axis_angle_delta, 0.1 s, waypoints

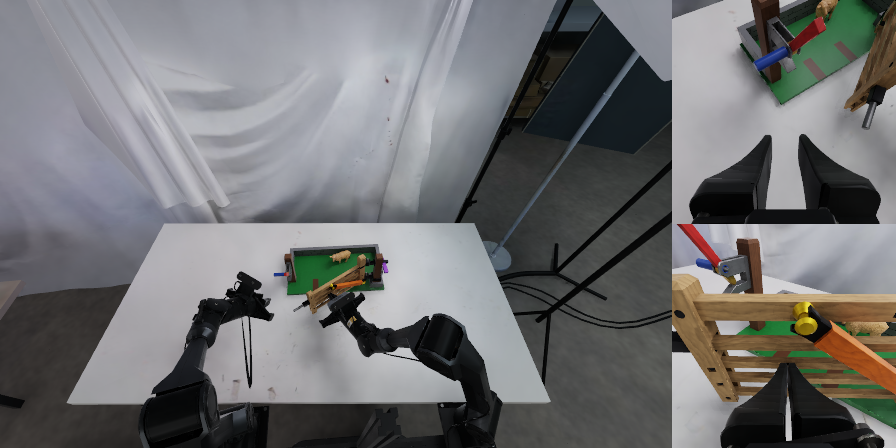R 348 60 94, 80 49 -35, 54 -84 5, 0. L 316 273 150, 55 -34 -76, -53 -85 0, 24. Camera -99 50 967, 66 -1 -75, -2 -100 -1

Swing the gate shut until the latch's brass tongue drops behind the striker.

right position: 1.9 1.3 -0.3; rotation: -0.02 0.09 -1.00 9.3
left position: 0.0 0.0 -0.1; rotation: -0.06 0.94 -0.34 0.6; gripper: 2.3
